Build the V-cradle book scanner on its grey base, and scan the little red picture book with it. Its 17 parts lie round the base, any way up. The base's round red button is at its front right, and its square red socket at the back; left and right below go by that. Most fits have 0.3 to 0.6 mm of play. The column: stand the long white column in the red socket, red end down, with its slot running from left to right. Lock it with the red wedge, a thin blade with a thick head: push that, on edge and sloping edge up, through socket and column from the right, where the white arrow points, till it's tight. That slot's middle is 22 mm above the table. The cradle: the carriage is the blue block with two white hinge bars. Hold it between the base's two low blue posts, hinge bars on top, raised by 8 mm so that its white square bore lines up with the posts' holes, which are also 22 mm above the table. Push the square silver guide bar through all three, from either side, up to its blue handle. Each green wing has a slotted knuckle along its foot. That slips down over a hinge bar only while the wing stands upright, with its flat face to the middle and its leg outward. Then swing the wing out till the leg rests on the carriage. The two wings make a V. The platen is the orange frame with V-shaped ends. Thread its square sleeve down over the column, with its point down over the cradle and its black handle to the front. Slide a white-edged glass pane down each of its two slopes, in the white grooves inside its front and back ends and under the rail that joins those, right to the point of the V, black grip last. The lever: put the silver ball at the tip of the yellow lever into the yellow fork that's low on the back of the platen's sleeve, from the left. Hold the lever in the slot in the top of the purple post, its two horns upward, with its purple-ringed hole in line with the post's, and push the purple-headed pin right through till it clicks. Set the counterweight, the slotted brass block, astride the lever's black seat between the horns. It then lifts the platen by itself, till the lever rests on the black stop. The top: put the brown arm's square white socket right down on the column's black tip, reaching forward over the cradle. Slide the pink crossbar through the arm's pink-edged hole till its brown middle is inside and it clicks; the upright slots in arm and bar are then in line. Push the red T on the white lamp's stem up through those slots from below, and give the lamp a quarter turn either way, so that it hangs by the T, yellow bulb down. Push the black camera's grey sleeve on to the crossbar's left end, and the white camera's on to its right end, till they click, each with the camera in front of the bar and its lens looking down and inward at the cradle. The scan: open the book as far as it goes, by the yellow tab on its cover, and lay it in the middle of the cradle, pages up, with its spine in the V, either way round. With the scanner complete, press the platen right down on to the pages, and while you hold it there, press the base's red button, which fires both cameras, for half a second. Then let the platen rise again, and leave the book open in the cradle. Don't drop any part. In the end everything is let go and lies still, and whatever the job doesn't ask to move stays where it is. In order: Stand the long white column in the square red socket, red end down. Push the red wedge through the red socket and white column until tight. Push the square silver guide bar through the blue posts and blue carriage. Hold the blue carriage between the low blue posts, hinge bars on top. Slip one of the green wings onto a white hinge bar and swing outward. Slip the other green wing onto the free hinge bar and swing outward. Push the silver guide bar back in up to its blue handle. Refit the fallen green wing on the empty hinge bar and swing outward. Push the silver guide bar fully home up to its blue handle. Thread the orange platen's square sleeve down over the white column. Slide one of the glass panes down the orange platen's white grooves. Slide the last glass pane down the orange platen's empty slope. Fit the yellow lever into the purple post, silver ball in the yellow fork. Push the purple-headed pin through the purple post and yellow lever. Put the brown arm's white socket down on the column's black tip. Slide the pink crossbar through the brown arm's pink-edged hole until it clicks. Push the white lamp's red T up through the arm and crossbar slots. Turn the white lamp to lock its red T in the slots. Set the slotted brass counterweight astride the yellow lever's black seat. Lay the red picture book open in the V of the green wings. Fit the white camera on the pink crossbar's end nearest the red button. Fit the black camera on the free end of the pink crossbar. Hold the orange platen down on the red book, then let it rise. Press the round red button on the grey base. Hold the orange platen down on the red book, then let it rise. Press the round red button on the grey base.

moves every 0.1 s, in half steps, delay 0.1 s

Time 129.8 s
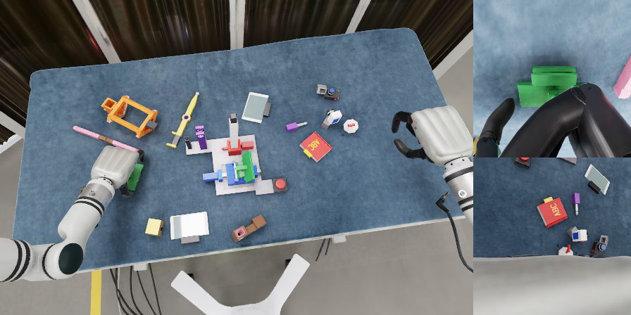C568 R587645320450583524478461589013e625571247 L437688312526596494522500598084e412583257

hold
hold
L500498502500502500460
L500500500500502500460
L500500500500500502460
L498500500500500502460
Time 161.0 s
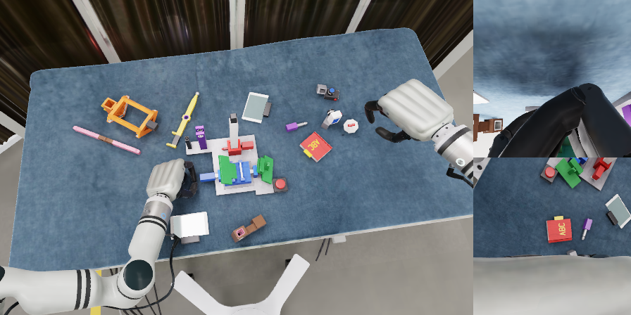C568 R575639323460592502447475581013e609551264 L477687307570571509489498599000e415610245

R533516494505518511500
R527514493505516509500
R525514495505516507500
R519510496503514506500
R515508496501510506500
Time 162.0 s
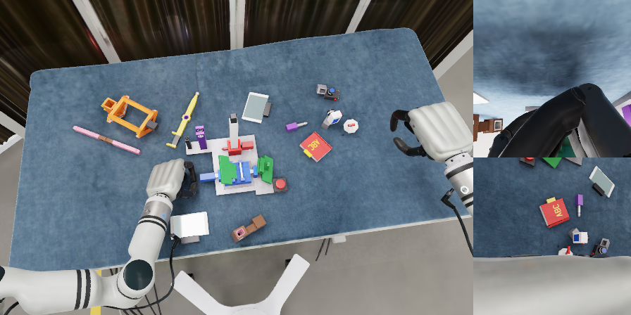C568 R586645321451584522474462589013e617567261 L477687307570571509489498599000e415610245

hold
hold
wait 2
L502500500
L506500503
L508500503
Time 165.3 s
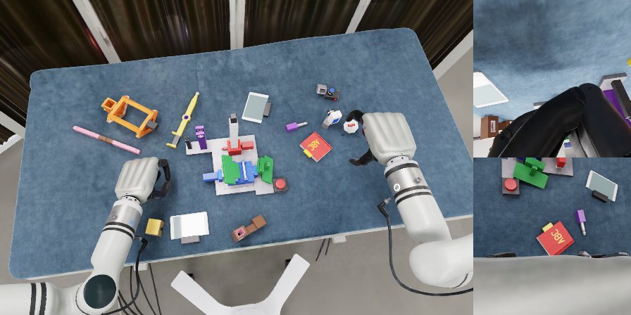C568 R566655321450585520495474596084e608581271 L460677305562578514495487599000e404600240

R452522494492504503500 L453476492507498509500
R448530493488508500500 L443468487511498509500
R430532493488506502500 L429464487513496510500
R452522496492504501500 L453476492509498507500
R454520496490504499500 L453476490509498507500
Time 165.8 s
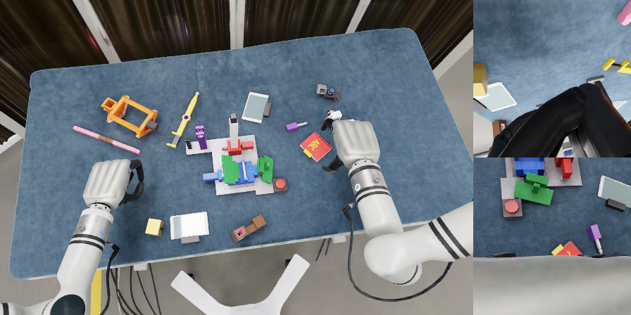C568 R553662320451586515501483599084e598592277 L447669303556580521496478597000e398593234

R448526495486506496500 L443468487511496509500
R428528493486504500500 L429464485511494511500
R452518494490504499500 L455476490507496507500
R452516494488504496500 L453476492507498507500
R444520493485504494500 L445468489507498505500
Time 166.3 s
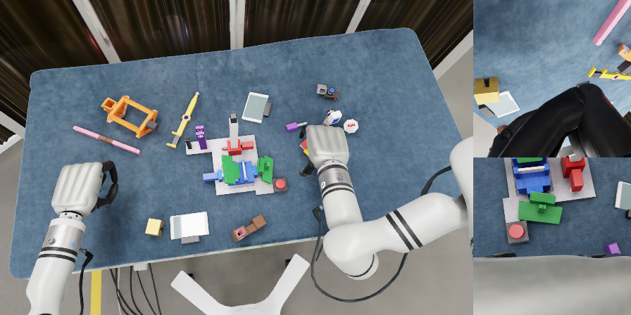C568 R542669318454589508506494600084e587598281 L435662300551581528495470595000e394587228

R428522493482502496500 L429464487509496509500
R452514496488502496500 L453476492507498507500
R460508497490502497500 L452476494505498507500
R466512496485504492500 L446470493505498507500
R460510495485502494500 L441468492505498509500
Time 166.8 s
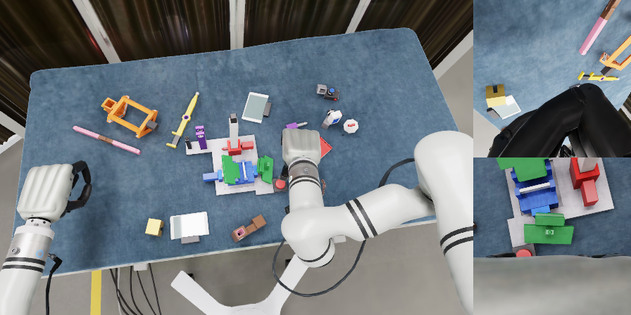C568 R530673317460592497509507599084e575600283 L423655298547582533495465593000e391579223

R466506498488502496500 L452474494503500506500
R480502499494500499500 L472486496
R492500501 L476488497
L476486497502500502500
L472484498503498506500
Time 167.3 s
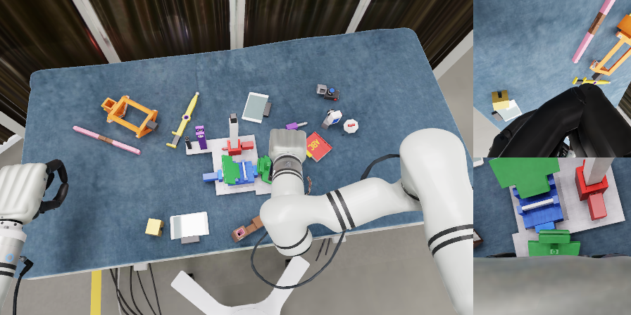C568 R525674316462592491511514598084e569600284 L415650297545582535496463593000e390572220

L480488497
L482490498504500502500
L484490498
L482490498
L484490500501500504500
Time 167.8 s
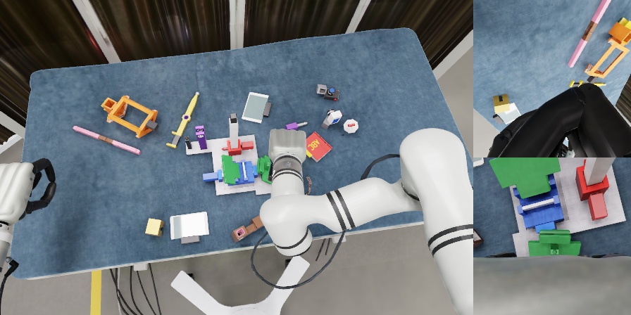C568 R525674316462592491510514598084e569600284 L410647297544582537497461592000e390569219

L484492498
L490496499
L494498499
hold
hold
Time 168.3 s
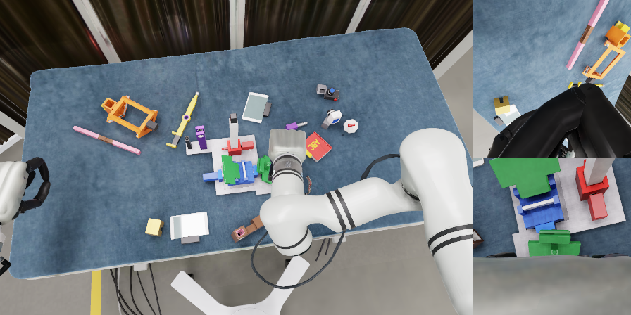C568 R525674316462592491510514598084e569600284 L408646297542583537497460592000e390568219

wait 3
R494514497
R490526497
R489528494
R489522494
R491520495
R491518495
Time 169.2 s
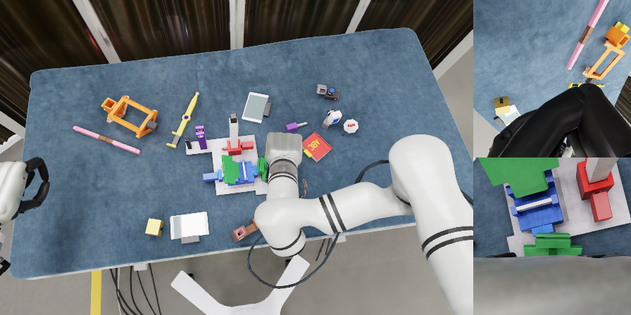C568 R524679316462592491511514599084e567602283 L408646297542583537497460592000e390567219

R490516497
R492510497
R493510495
R493512495
R493512495
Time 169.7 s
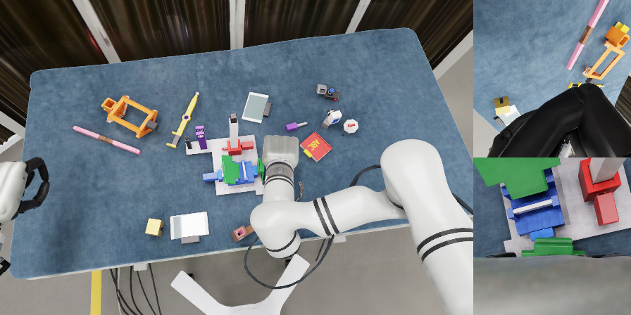C568 R522682316462592491511514598084e565604282 L408646297542583537497460592000e390567219

R494506497
R496502498
R496502498
R496502498
R496502498
hold
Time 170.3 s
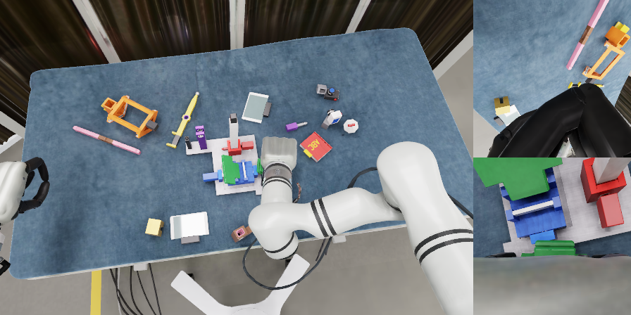C568 R522683316462592491510514598084e564605281 L408646297542583537497460592000e390567219

hold
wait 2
R500500500500502500460
R500500500500502500460
R500498500500500500460
R500498500500500500460
